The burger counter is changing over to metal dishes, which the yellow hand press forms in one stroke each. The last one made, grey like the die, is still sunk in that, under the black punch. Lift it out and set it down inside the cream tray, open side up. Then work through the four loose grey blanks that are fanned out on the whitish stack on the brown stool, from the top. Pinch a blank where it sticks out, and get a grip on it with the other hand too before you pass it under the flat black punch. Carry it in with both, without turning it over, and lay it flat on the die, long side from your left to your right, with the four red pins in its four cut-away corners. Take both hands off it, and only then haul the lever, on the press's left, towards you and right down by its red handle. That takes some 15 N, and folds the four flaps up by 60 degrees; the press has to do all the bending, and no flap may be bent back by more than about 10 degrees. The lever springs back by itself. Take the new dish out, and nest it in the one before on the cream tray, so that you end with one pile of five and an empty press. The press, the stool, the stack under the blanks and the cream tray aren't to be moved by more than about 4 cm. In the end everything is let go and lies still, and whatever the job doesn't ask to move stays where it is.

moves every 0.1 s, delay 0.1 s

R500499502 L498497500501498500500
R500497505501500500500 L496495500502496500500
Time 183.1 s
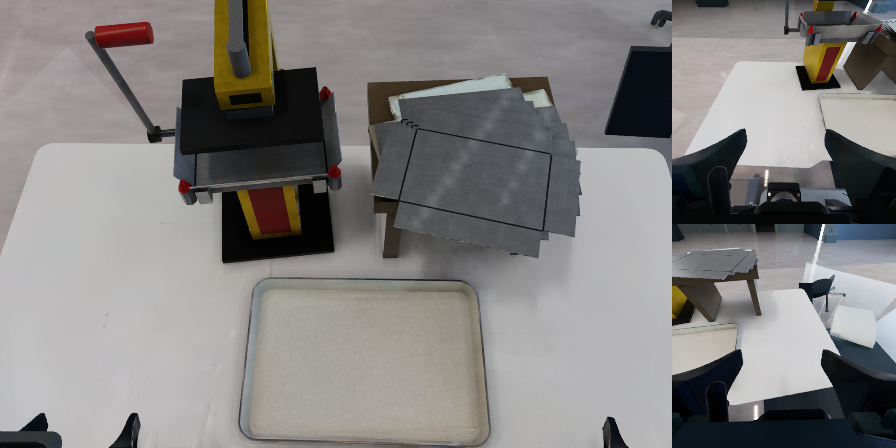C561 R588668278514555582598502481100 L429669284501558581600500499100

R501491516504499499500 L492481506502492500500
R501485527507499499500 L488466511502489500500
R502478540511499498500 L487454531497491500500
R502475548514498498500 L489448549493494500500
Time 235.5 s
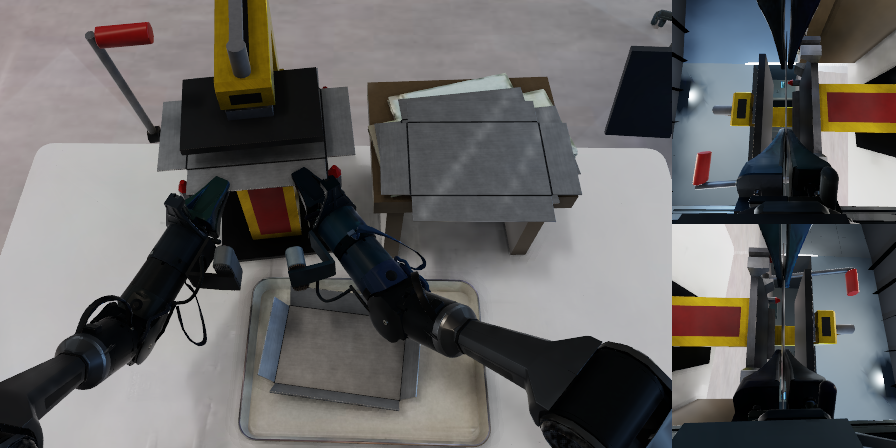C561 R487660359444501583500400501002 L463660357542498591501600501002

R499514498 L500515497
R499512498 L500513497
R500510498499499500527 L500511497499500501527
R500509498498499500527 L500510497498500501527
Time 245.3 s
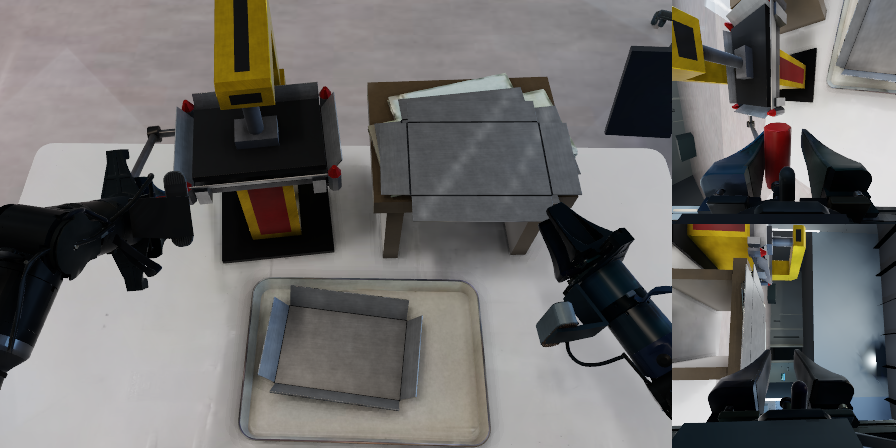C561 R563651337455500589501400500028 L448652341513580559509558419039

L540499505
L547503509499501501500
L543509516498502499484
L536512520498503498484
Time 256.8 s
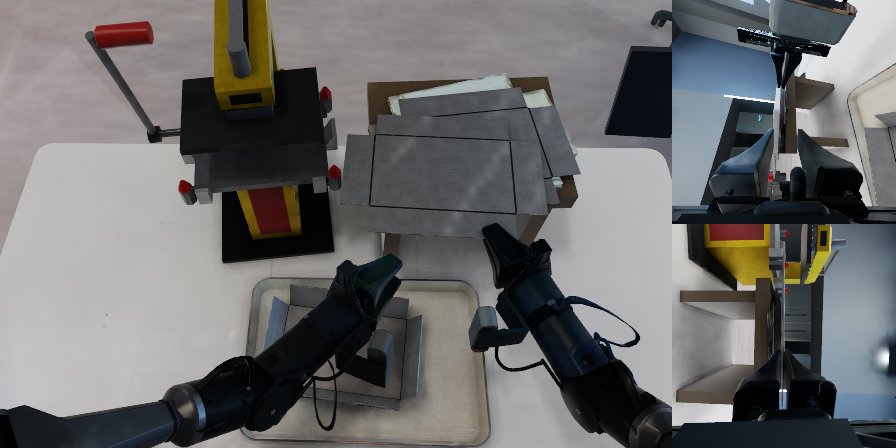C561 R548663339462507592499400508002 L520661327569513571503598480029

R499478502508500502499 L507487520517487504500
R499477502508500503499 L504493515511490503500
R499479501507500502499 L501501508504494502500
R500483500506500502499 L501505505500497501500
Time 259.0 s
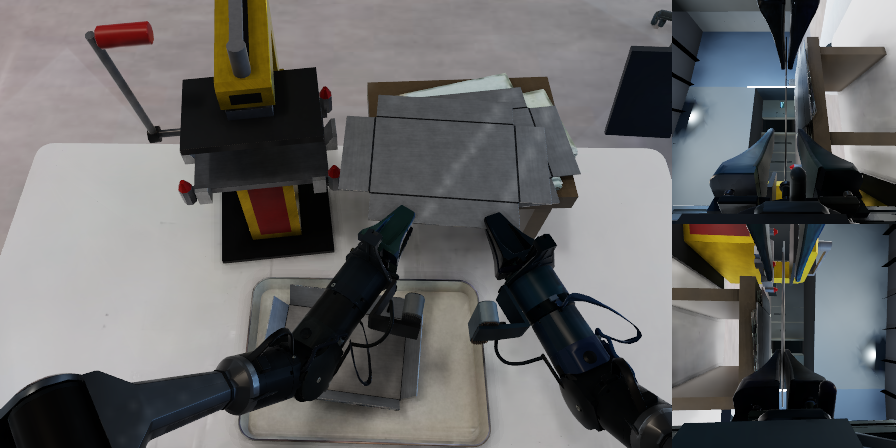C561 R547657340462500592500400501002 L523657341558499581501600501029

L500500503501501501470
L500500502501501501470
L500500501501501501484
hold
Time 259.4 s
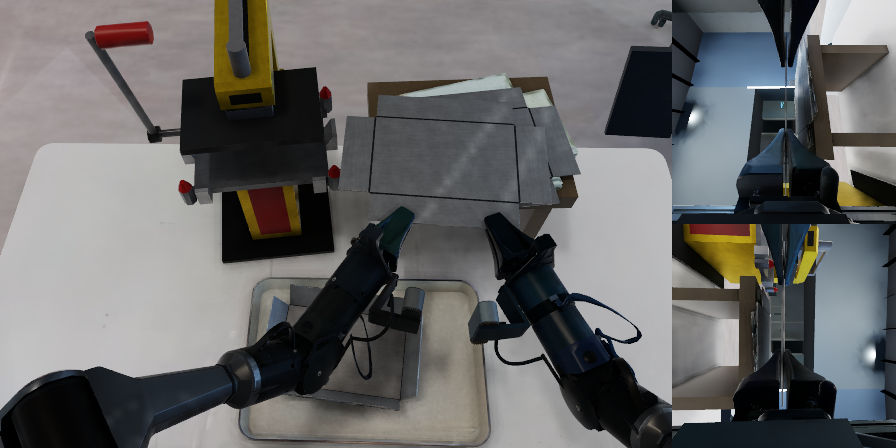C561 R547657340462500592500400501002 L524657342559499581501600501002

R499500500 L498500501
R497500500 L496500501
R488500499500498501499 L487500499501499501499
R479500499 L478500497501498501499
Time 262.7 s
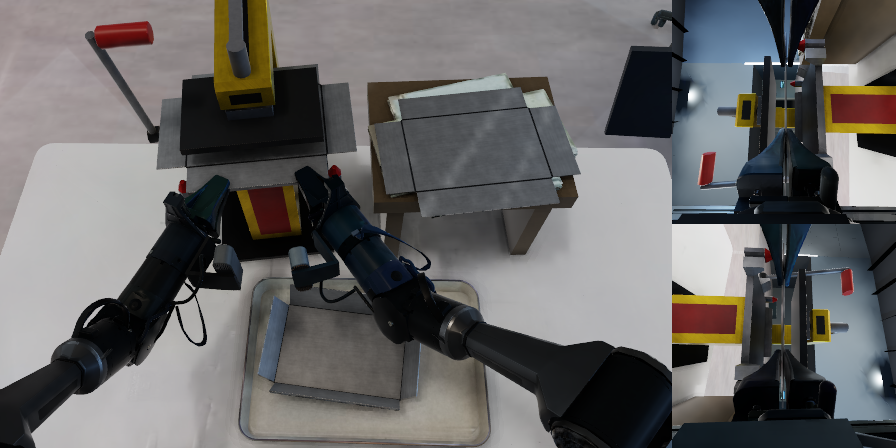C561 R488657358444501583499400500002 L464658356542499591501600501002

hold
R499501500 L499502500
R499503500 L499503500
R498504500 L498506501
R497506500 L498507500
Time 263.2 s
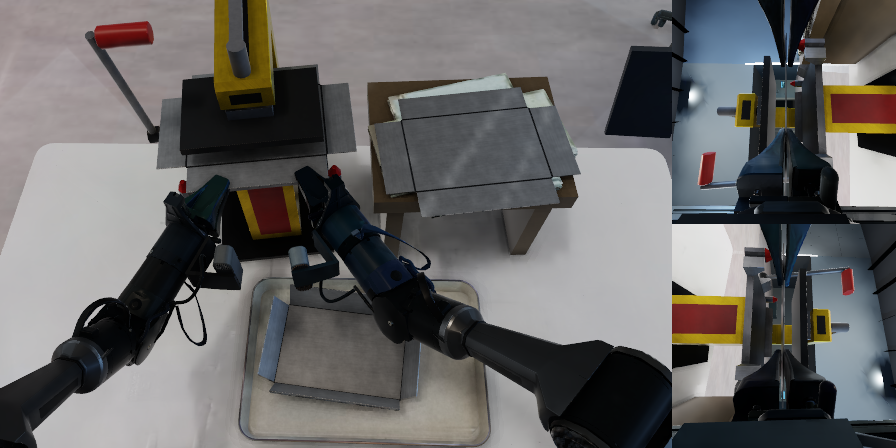C561 R488658359444501583500400501002 L464658357542499591501600501002

R497508500 L498509500
R498510499 L498511499
R498512499 L498514498
R499515498 L499516498
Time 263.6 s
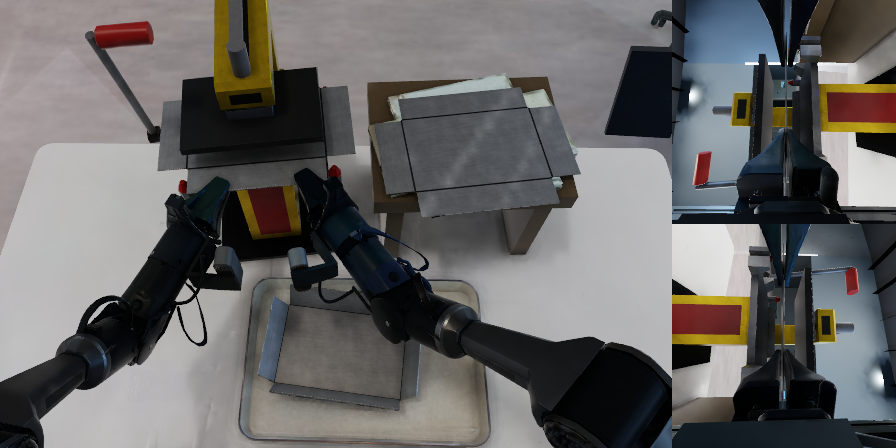C561 R487660359444501583500400501002 L463660357542498591501600501002

R500513498 L500514497
R500511497 L500513497
R500510497499499500527 L500511497498500501527
R500509497498499500527 L500510497498500501527
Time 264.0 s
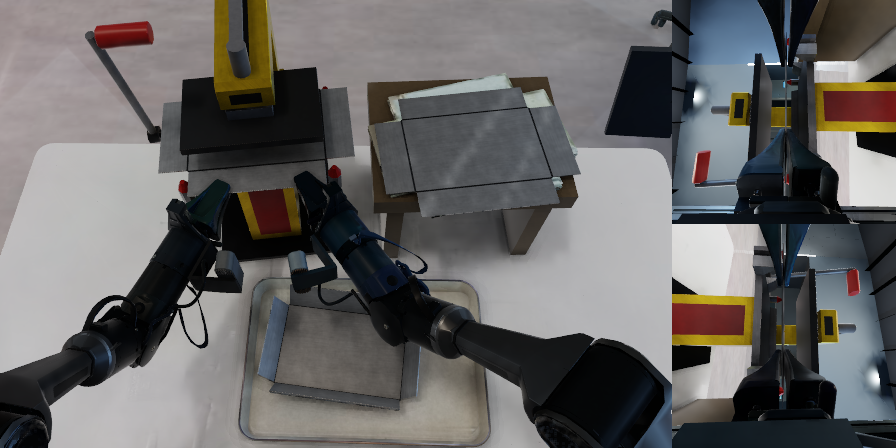C561 R487661359445499583501400499006 L463662358542496591500600504006

R500509497499500498518 L500509497497500499518
R500512498500500494500 L501506497497500497500
R501514492500500493500 L501505490497500497500
R502513485500500494500 L502504484497500497500
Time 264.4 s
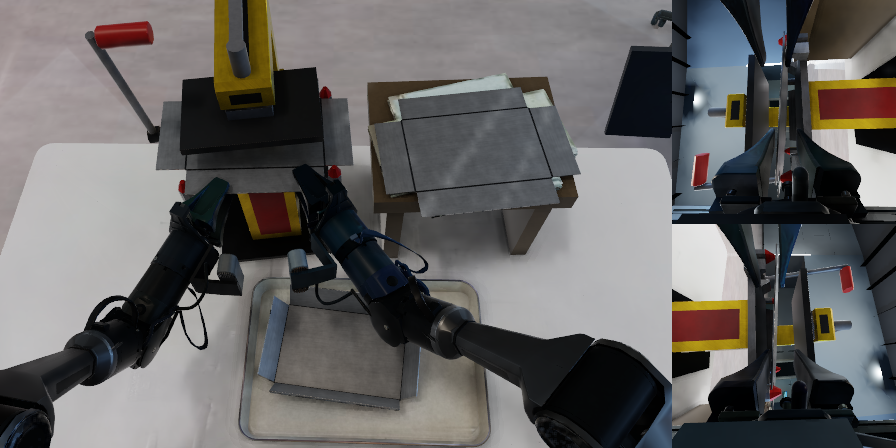C561 R487660359444497583505400500028 L463664357542498591498600504027

R508509475500500495500 L502496475
R514504469500501497500 L503486469501499498500
R530494471500501497500 L498469475501497500500
R542486476499501497500 L493456484501495501500
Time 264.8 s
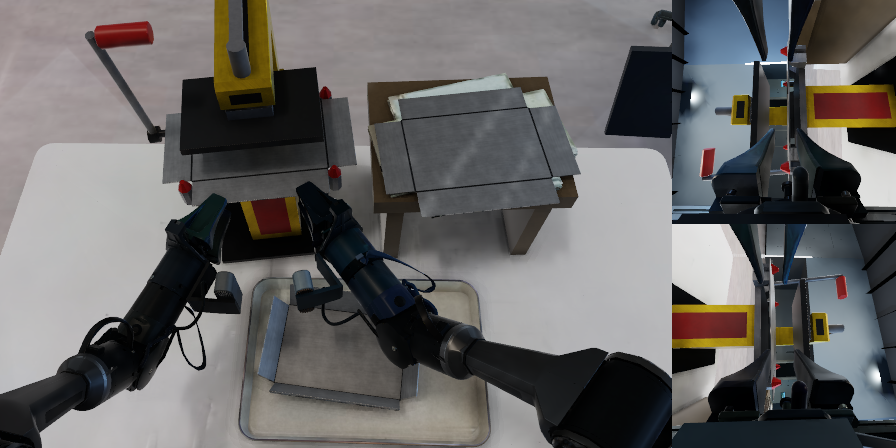C561 R489659351443497582504400499028 L463662350541498591499600503027

R553487483499501496500 L486443496499492501527
R558492488498500495500 L483434504497490501527
R559504493498500495500 L479432513494489500514
R559512497497499495500 L477435519490488499500
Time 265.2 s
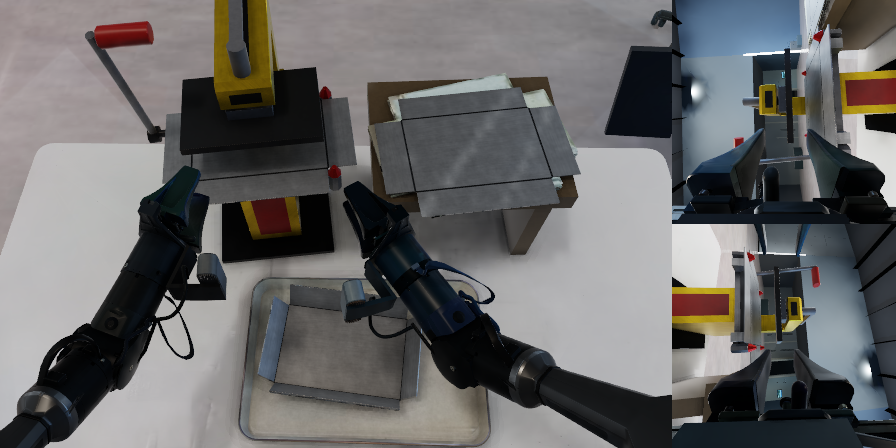C561 R506649345445492583506400495028 L458644350532499595496600503053

R563517500497500495500 L474440528487488498500
R567517501497501495500 L471444534484487498500
R570516501497503496500 L471451539483488497500
R571516501497504497500 L472461544482488496500
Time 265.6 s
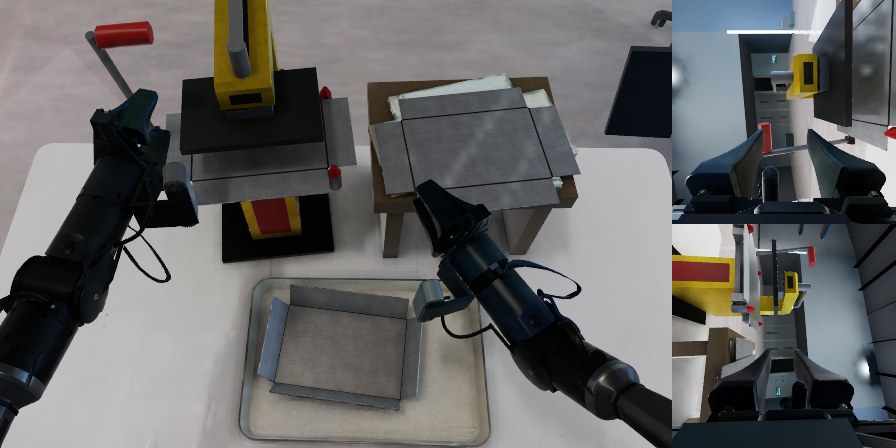C561 R525648344446492584505400494028 L451625358521508598496600493054

R571515500495505497500 L478475536485491497500
R571515500494506497500 L483485526489493498500
R564516500493506496500 L491494513493497498500
R558517501493506496500 L496498505496498498500
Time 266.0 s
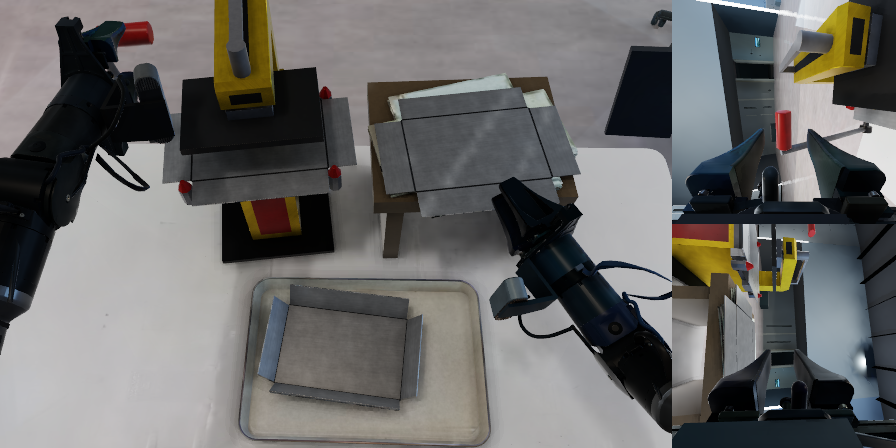C561 R552648344452493587504400494028 L443614373509524597500597476054

R543516500493505497500
R530515500493504497500 L500498499
R517512501495503498500 L500497499
R510511502496502499500 L500496499
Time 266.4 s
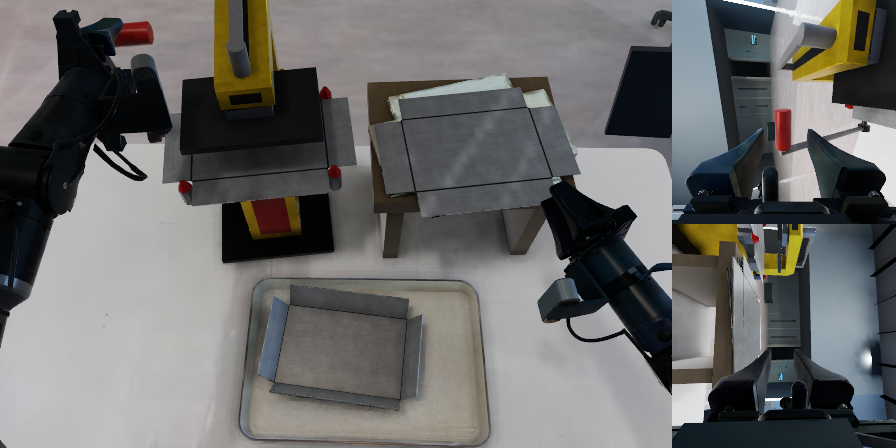C561 R565649344455497589502400498028 L442615374509526596501596474054

R506510502497502499500 L500497499
R505510502497502499500
R505510503497502499500
R505510503497502499500
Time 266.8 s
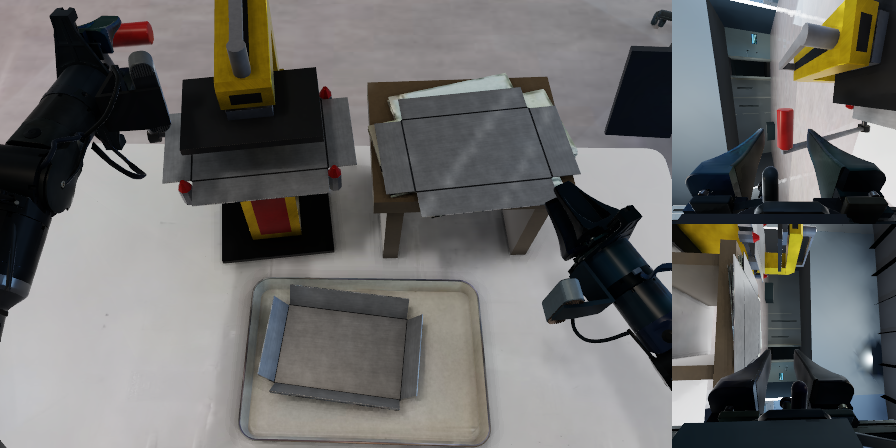C561 R566649344455498589502400498028 L442614373509526596502596473054

R504510502497502499500
R503510502497502499500
R503509502497501499500
R502508501
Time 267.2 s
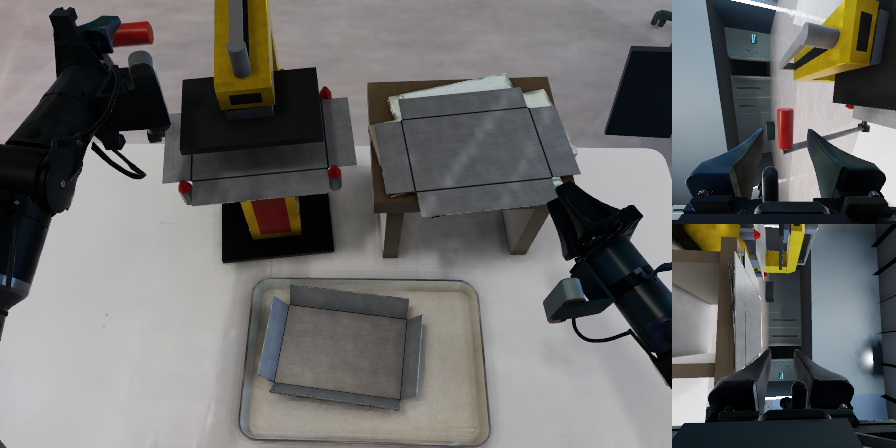C561 R567649344456498590501400499028 L442614373508526596502596473054

R501505500
R500503500
hold
hold
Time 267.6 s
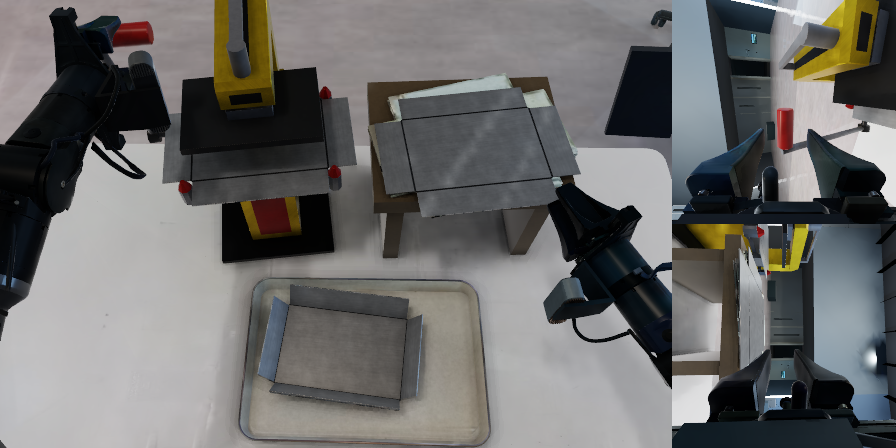C561 R567651344457500590501400501028 L442614373508526596502596473054

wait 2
L501501505
L501502510
L501506521
L502508530
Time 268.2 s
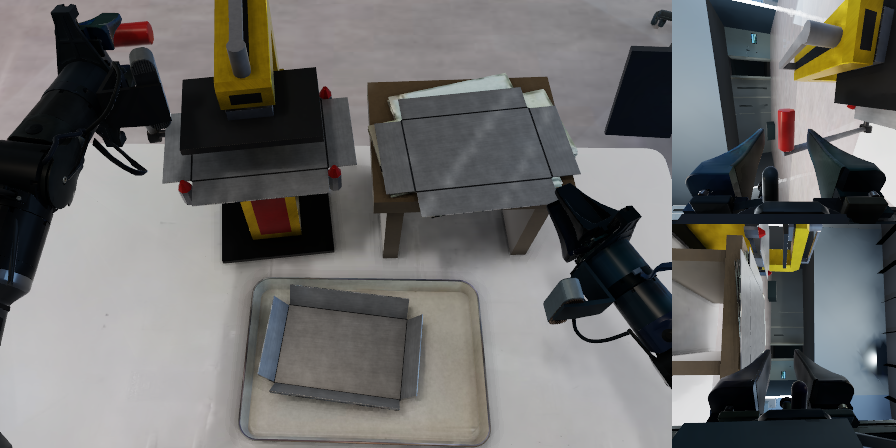C561 R567651344456500590501400501028 L442614374508526596502596474054

L502507527501501500464
L502505521502501500464
L501500511502500500478
L501501506501500500494
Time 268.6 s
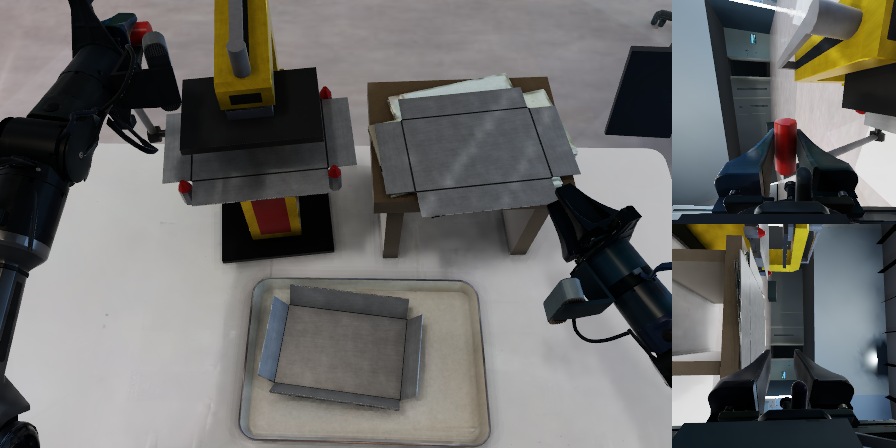C561 R567651344456500590501400501028 L443616382509526596501596473024

L501503502499500500494
L501504498498501500494
L503511483492501499504
L505518468486501499500
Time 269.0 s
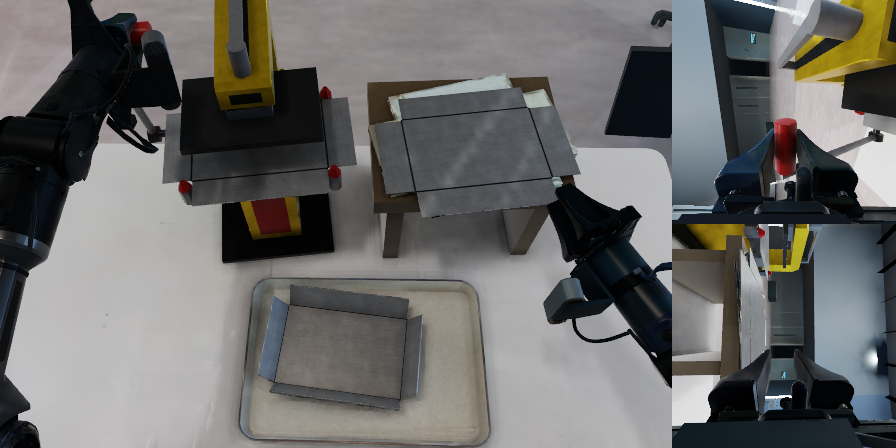C561 R567651344456500590501400501028 L443616382509527596503596472024

L507532451478501498500
L508542441473500498500
L507553441470500498500
L507561443469500498500
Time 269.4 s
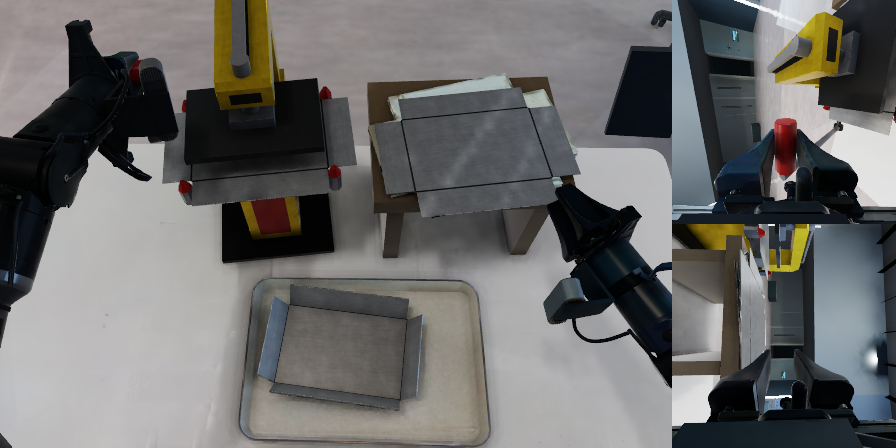C561 R567651344456501590501400501028 L445621369509543590504590456024

L506569446467500499500
L505576447465500500500
L504582448463500501500
L502586451462501502500
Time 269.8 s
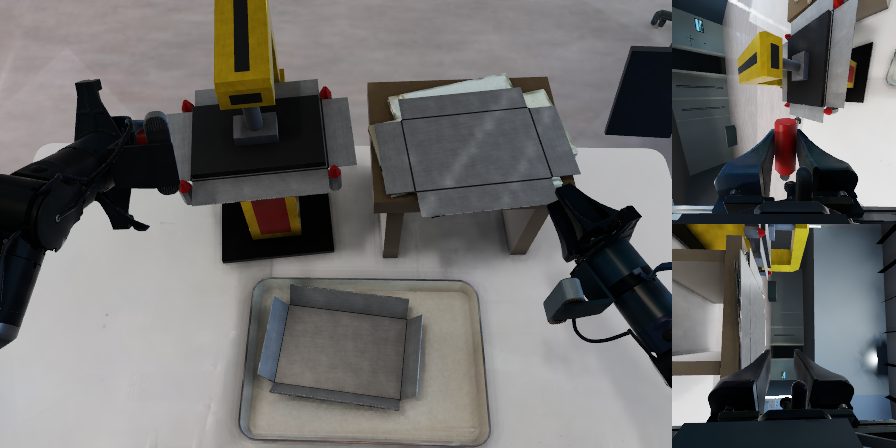C561 R567651344456501590501400501028 L446631354510561579506579439024

L501595444457501502500
L500607434450501503500
L497619425446500505500
L494623418446500507500
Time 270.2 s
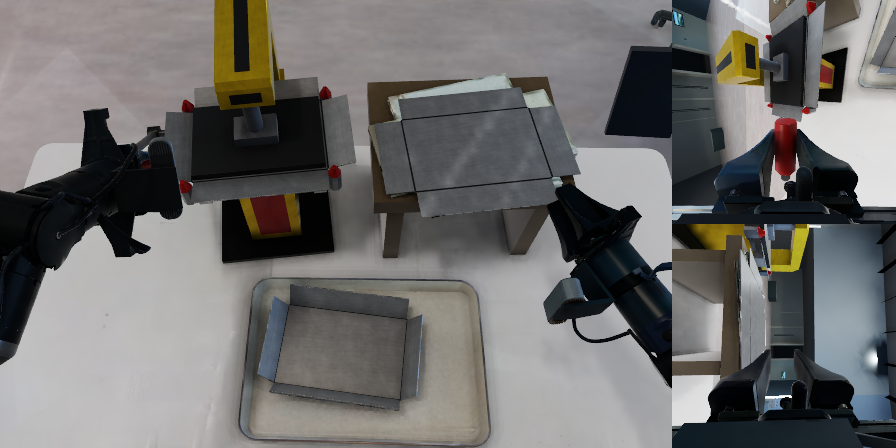C561 R567651344456501590501400501028 L447639347512570571507571430024

L490627415445500508500
L486626413445500510500
L486610422451501510500
L484589429457502510500
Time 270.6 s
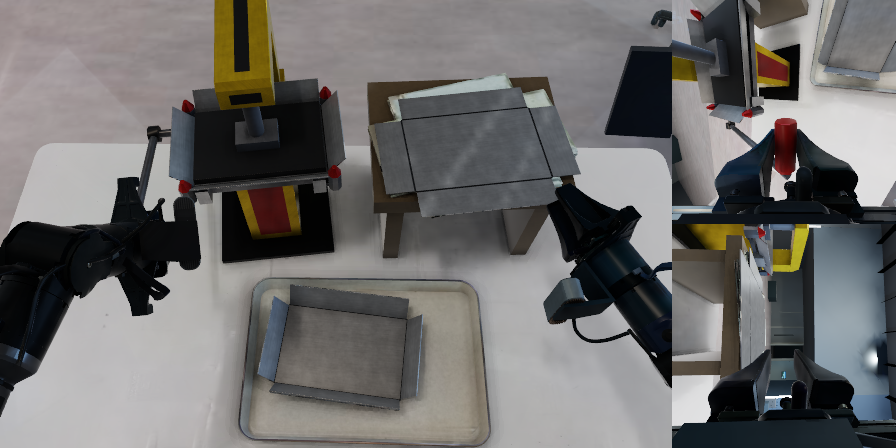C561 R567651344456501590501400501028 L448663334511587548508548412024

L484566437464503509500
L484552441467503508500
L485550446468503507500
L487548450470503506500
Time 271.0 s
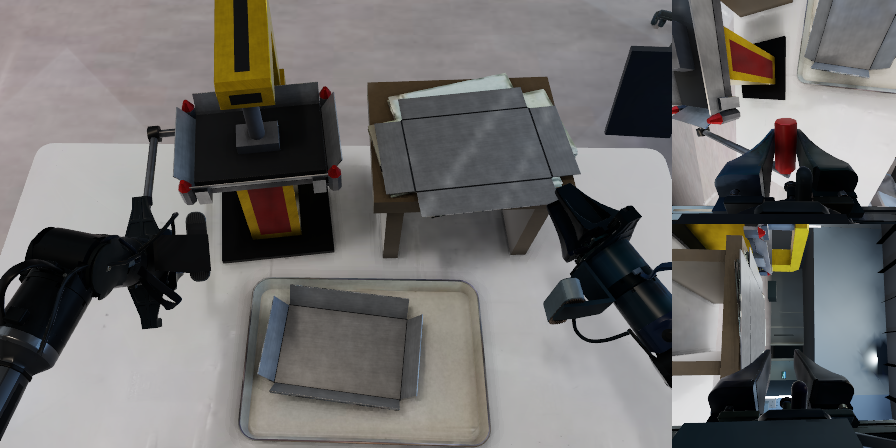C561 R567651344456501590501400501028 L448670333510590543508542410024

L489545455472503505500
L490544459473503504500
L491543464474503503500
L493542469475503502500
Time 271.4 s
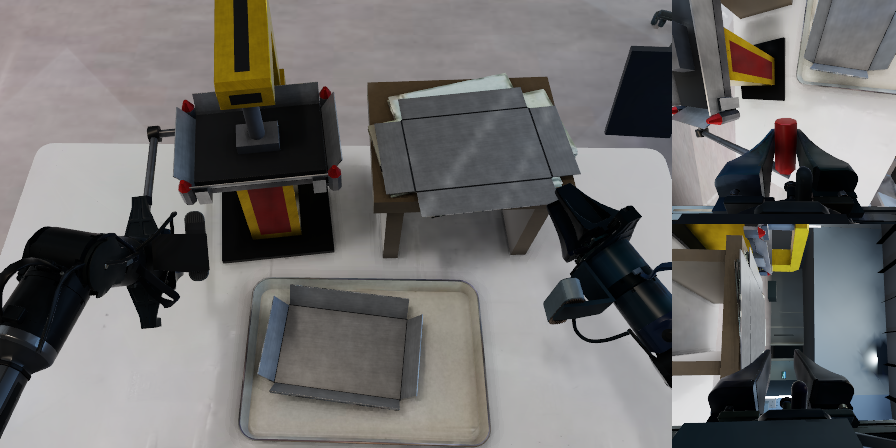C561 R567651344456501590501400501028 L448670333511590542508541409024

L493541471477502502500
L494541474479502502500
L494541474480502503500
L494541474480502503500
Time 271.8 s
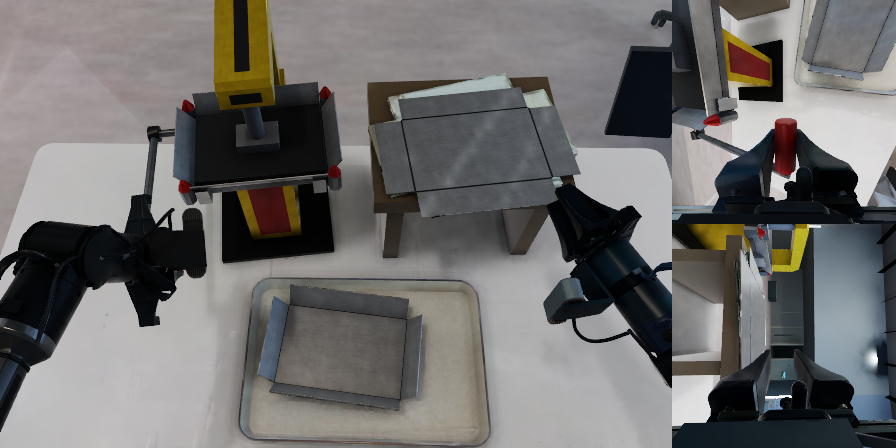C561 R567651344456501590501400501028 L448670333513591539509538408024

L494541474480502504500
L493541474480502504500
L493541474480502504500
L494541474481502504500
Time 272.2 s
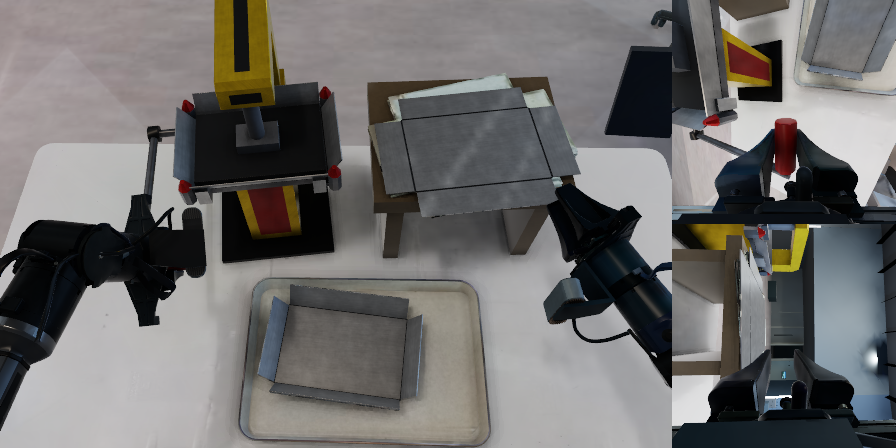C561 R567651344456501590501400501028 L448670333513591539509538408024

L494541474481502504500
L494541474481502504500
L494532478484502503500
L494524482488502503500
L495504491496502503500
L496485500504502503500
L497468509511501503500
L498451519518501503500
L498448522521501502516
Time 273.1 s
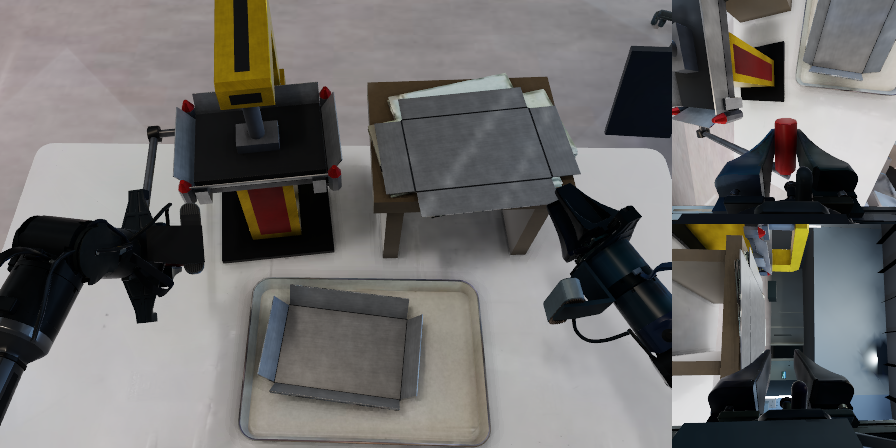C561 R567651344456501590501400501028 L448666334513590541509541409024

L498452523521501502516
L500471516514501501510
L501487505506501501500
L515496501
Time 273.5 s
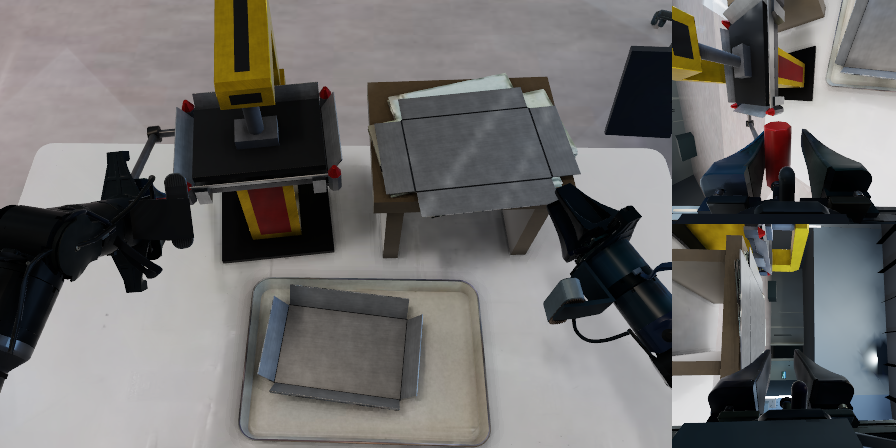C561 R567651344456501590501400501028 L447652341512580559508558419039

L528497501
L542499505
L549504508498501499500
L545510514498502497484
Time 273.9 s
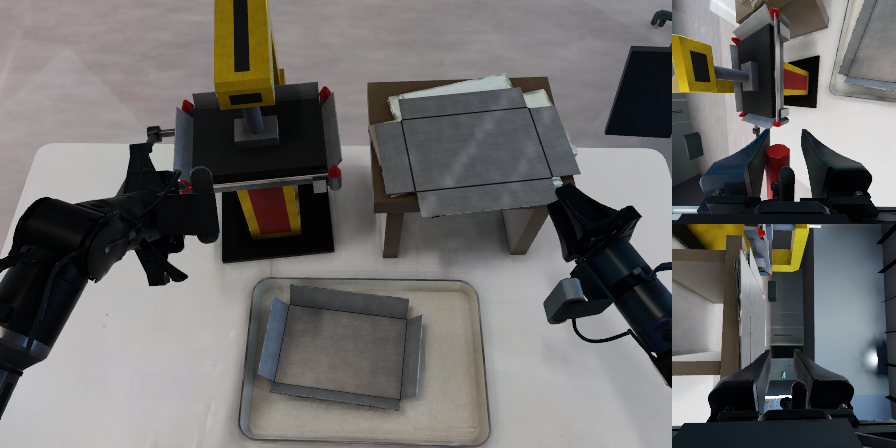C561 R567651344456501590501400501028 L456650343512578561507561421039

L537514519498503496484
L531515524499503496492
L530512528500504495500
L526508522501503494500
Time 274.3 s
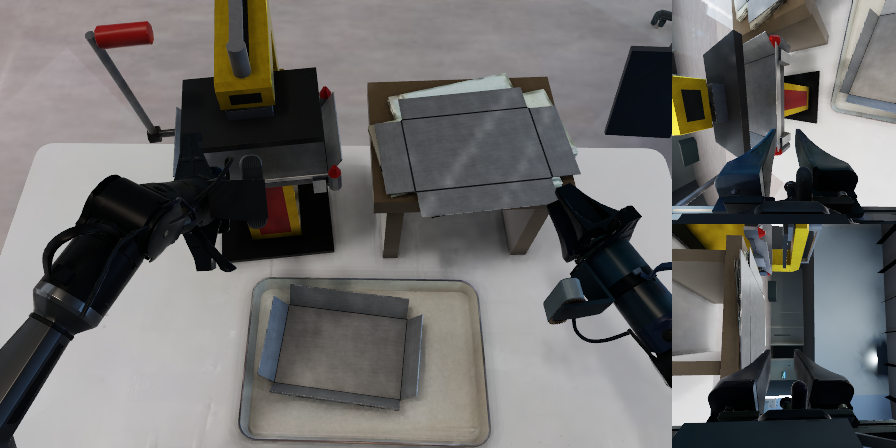C561 R567651344456501590501400501028 L467654349515579559506559419024

L521506515501503495500
L514503507501502497500
L509501503
L506500501
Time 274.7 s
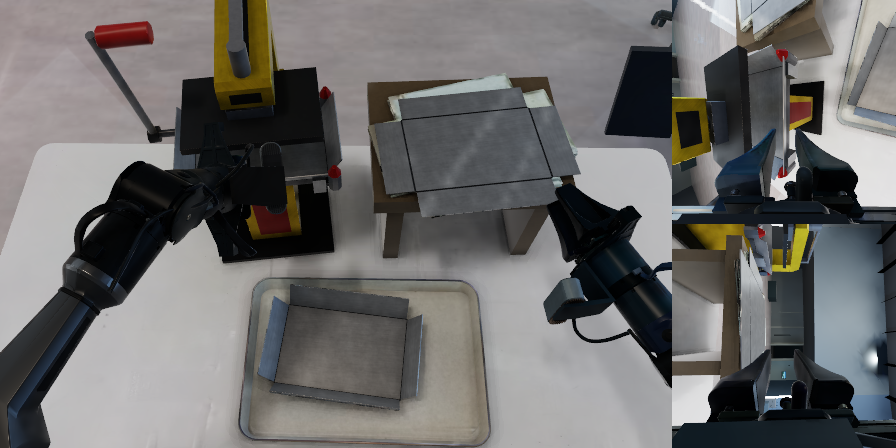C561 R567651344456501590501400501028 L472656354518579559507559419024

L505500500
L505500500
L505500500
L504500500
L503501500
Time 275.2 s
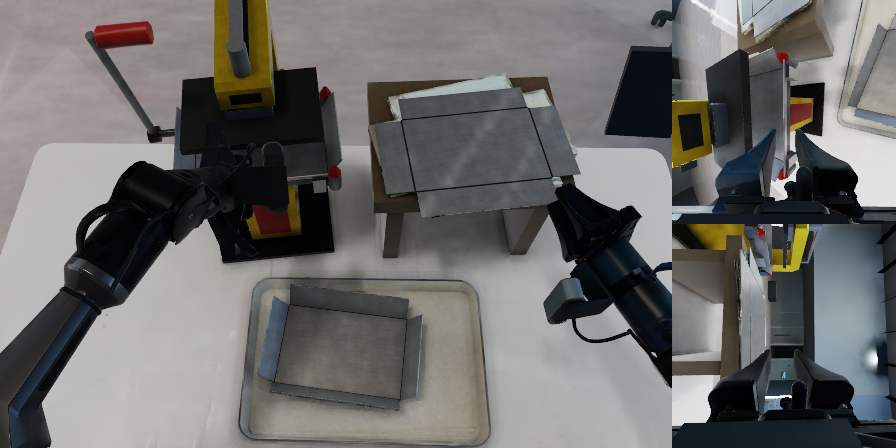C561 R567651344456501590501400501028 L473656354519578559507559420024

hold
hold
hold
hold
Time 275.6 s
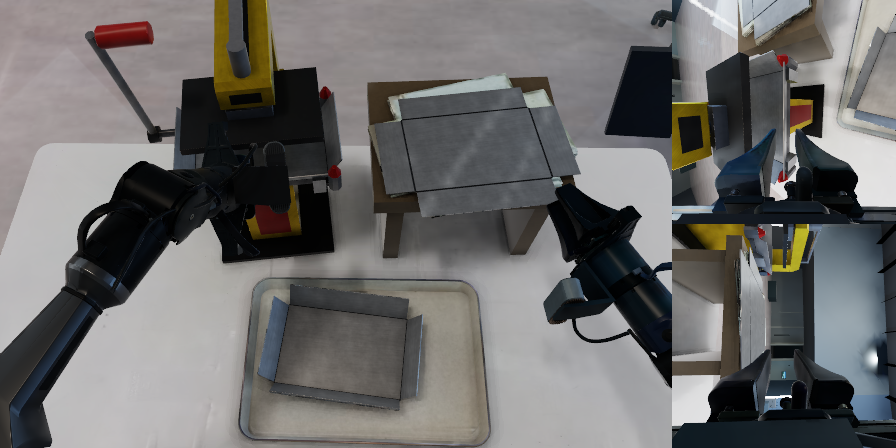C561 R567651344456501590501400501028 L474656354520578559507559420024

L501504504497501500500
L503508508495501499500
L504514513493501499500
L503519515492500499500
L501519513494499500500
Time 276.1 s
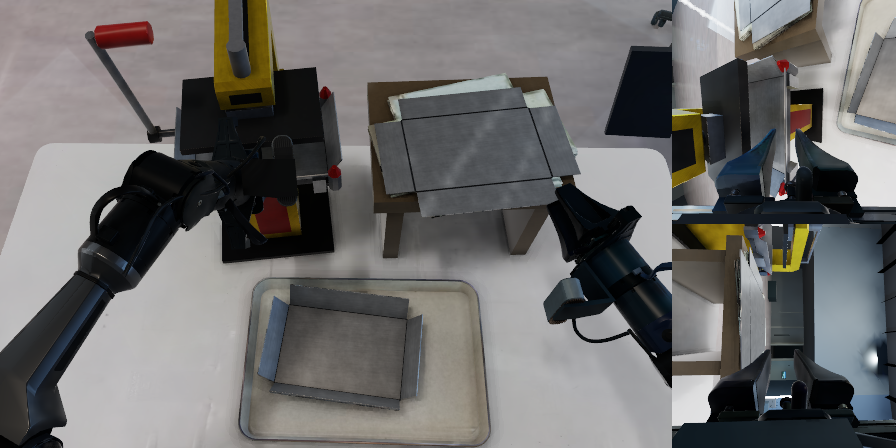C561 R567651344456501590501400501028 L476659357522580555507556417024

L500517510496499500500
L498510506498499501476
L497504504499500500476
L497500503500500500490
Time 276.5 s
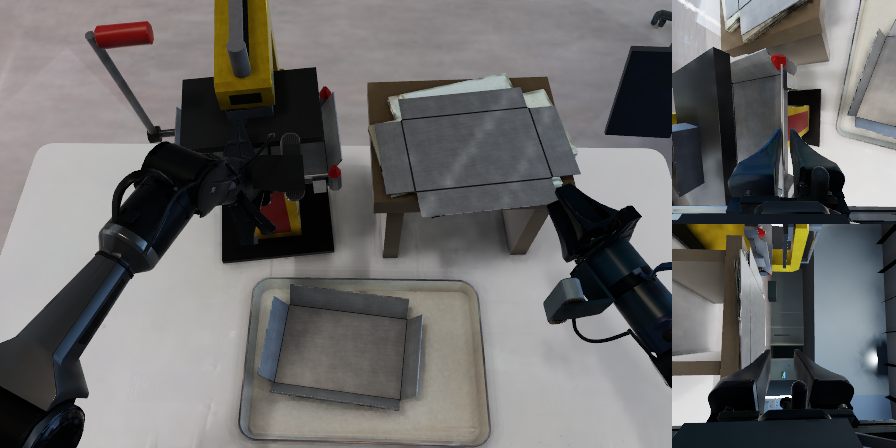C561 R567651344456501590501400501028 L477664360522583552507552415006

L496501500
L497501499
L497501499
L497496499
L497492499
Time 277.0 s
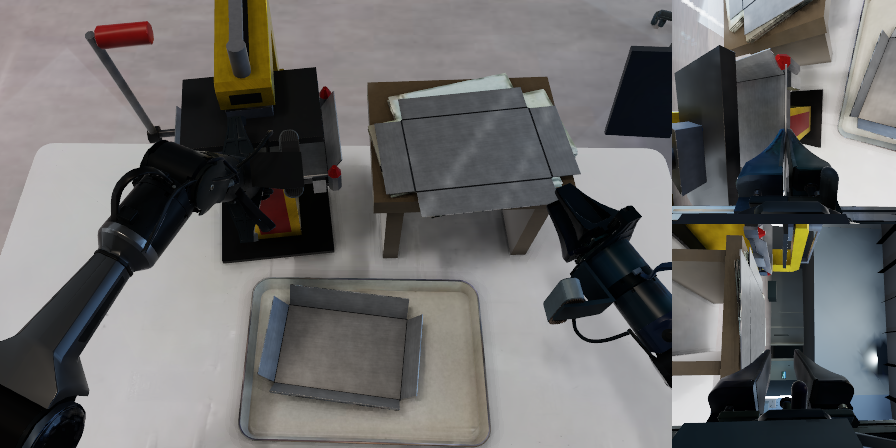C561 R567651344456501590501400501028 L477664360522582552508552415002

L497482499
L497472499499500500499
L498467499
L497464499
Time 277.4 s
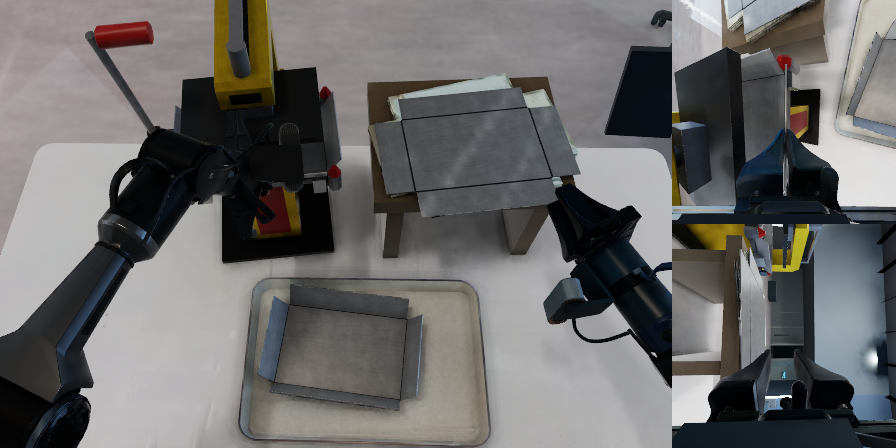C561 R567651344456501590501400501028 L477662360522585548508548413002

L497470498
L498478498
L500483490503500499498
L502484481504500499498
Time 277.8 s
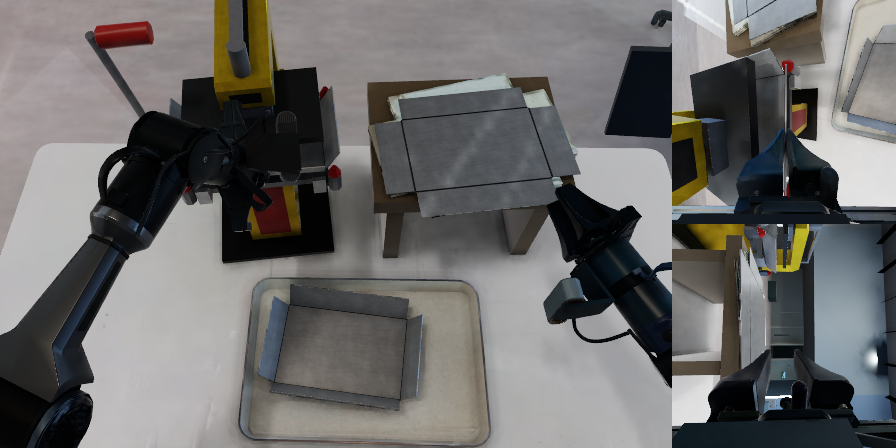C561 R567651344456501590501400501028 L477657359521586546506546412002

L503485465504499499498
L504488451503498499498
L505489446504498499498
L505489444504499498498
